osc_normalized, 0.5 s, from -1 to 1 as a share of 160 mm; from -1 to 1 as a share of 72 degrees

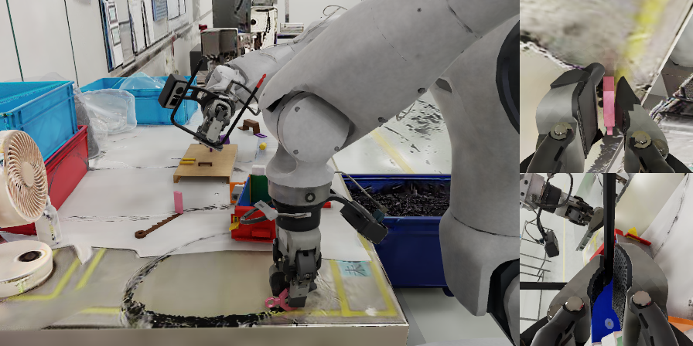R 527 -23 135, 5 98 -17, 50 -17 -85, 6. L 391 295 19, 0 1 -100, -24 97 1, 7. Camera 447 791 400, -2 -93 -38, -100 2 0

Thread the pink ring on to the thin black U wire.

[-0.083, 0.001, 0.059, -0.021, 0.183, -0.133, 1.00, 0.078, -0.093, 0.296, 0.027, -0.059, -0.067, 1.00]
